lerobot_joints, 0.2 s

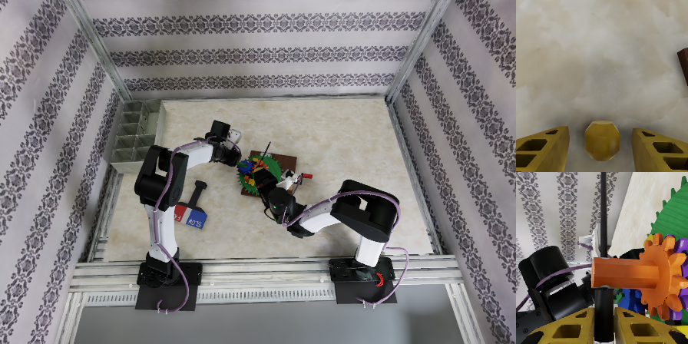R joints 62 103 33 60 37 88, 294 18 138, 91 40 -13, -7 -16 -99, 12. L joints -19 117 72 -14 4 6, 440 124 19, 45 -24 -86, -47 -88 0, 40. Camera -177 22 957, 50 0 -87, -2 -100 -1
{"right_j1.pos": 61.8, "right_j2.pos": 102.9, "right_j3.pos": 33.2, "right_j4.pos": 60.4, "right_j5.pos": 37.3, "right_j6.pos": 88.4, "right_grip.pos": 12, "left_j1.pos": -18.6, "left_j2.pos": 116.5, "left_j3.pos": 71.6, "left_j4.pos": -14.4, "left_j5.pos": 4.0, "left_j6.pos": 5.6, "left_grip.pos": 43}

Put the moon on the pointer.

{"right_j1.pos": 61.8, "right_j2.pos": 102.9, "right_j3.pos": 33.2, "right_j4.pos": 60.4, "right_j5.pos": 37.3, "right_j6.pos": 88.4, "right_grip.pos": 0, "left_j1.pos": -18.7, "left_j2.pos": 116.5, "left_j3.pos": 71.5, "left_j4.pos": -14.8, "left_j5.pos": 3.9, "left_j6.pos": 5.6, "left_grip.pos": 43}
